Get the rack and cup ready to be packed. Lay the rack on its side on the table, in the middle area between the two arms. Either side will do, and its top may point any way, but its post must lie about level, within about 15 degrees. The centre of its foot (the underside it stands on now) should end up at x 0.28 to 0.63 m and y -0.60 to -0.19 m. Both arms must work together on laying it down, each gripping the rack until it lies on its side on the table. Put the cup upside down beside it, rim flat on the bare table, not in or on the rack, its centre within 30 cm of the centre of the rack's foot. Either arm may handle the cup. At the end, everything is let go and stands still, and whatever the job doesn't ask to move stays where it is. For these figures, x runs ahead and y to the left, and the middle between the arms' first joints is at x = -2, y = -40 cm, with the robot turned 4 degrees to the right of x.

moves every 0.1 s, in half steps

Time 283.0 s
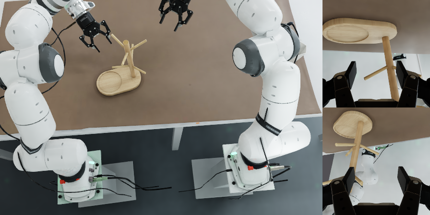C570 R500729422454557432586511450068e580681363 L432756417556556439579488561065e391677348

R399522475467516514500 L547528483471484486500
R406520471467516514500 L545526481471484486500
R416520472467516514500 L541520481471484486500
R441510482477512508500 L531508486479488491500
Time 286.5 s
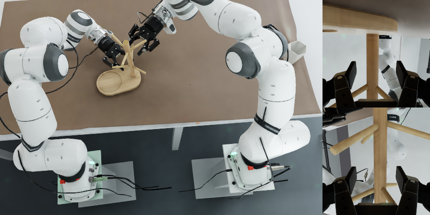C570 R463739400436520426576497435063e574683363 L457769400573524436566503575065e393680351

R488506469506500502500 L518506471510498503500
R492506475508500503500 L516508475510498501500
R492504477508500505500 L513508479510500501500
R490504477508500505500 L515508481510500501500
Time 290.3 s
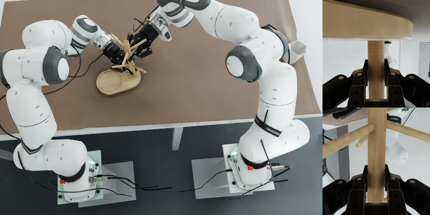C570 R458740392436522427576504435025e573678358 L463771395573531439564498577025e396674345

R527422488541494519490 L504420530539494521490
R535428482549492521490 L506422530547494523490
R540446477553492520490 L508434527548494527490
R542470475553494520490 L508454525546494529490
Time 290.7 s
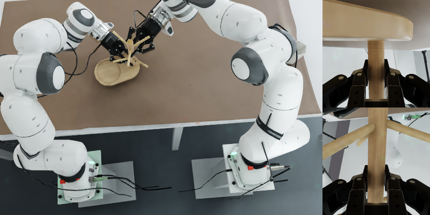C570 R461732392435529430576527441025e575672353 L463762402572551452561486578025e398665334

R542486477553494520490 L508468523546496529490
R541500483553494520490 L508476527544496527490
R541506487553494518490 L508480529544494527490
R539512491553494518490 L508482533544494527490
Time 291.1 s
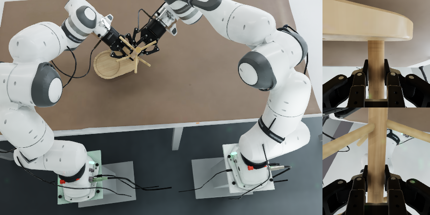C570 R466733391433537436573550452025e578666346 L464760408565569470561475576025e400659323

R538516495553494518490 L508482533546494527490
R538520499553492518490 L508482535546494525490
R538524501553492518490 L507482537546494525490
R536530506553492518490 L507484539546496525490
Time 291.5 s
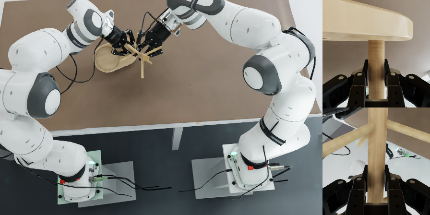C570 R470739393430544444567568469025e580662341 L464761416557582492561465571025e401656316

R533534510553494520490 L507486539546496527490
R531540516553494520490 L507488541546496527490
R529542520551494520490 L505490540546496527490
R526544526551494522490 L505490542544494527490
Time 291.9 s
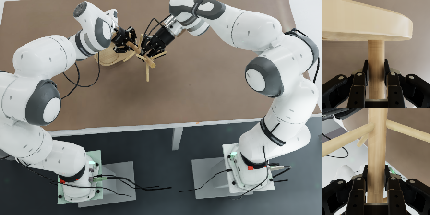C570 R473748397426549454559580492025e581661340 L464763424546588515564456563025e403655312

R524546532551494522490 L505490544544494525490
R521548538549494521490 L505492548544494525490
R519552543547494521490 L505496550545494523490
R514536535533496514490 L505496538531498516490
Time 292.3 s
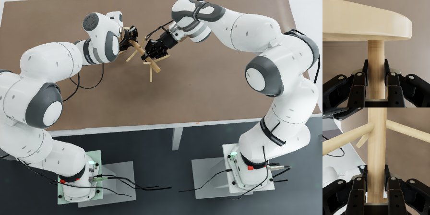C570 R475757401422551463550586515025e581661340 L463764430533587537567451555025e404656312

R510538533523498512490 L506508534523498512490
R506536532517500509490 L506512532519500509490
R506536532515502509490 L506514532517500509490
R504524526512502507490 L506508526512500505490
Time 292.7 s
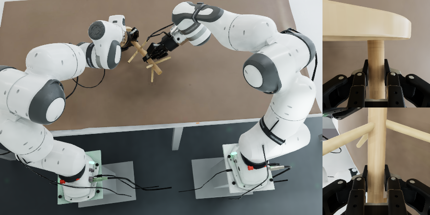C570 R476764404421551467545586525025e581663343 L463767433529585545569449551025e405657315

R505520520506502504490 L507510521508500503490
R503514516 L507508517
R503512514 L507508515
R501510514 L507508515
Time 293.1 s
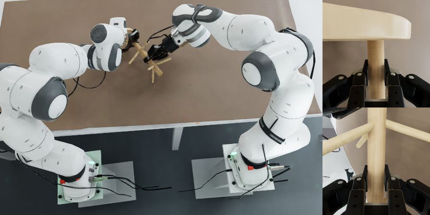C570 R476768405421551467544586527025e580664345 L463770434528584547570449550025e406658318

R501510514 L507510513
R499512512 L507514513
R499516512 L507520513
R497518510 L505522512
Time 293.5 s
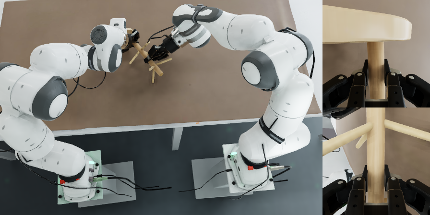C570 R477769406420551468544586527025e580665346 L463770434528583548570448550025e406658318

R497516510 L505522510
R497516508 L505520510
R497516508 L505522510
R497516508 L505522508
R497516508 L505520508
R497516508 L505520508
R497516508 L505522508
R497516508 L505522508
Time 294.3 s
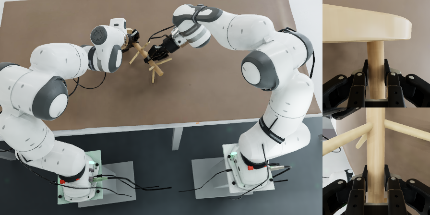C570 R477769406420551468544586527025e580665346 L463770434528583548570448549025e406658318

R500508504500502500514 L504510504500500500514
R500500500500500500508 L500500500500500500508
R500500500500500500537 L500500500500500500538
R498498498500500500532 L502498500500500500531
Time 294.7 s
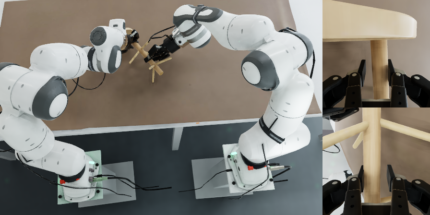C570 R478770406420551469545585526041e581665346 L461772434527583548570448550042e406658318

R494494496500498502527 L508494503500502500526
R490492493500498502516 L512490505502502500514
R490490493 L516486505
R488490493 L518486505
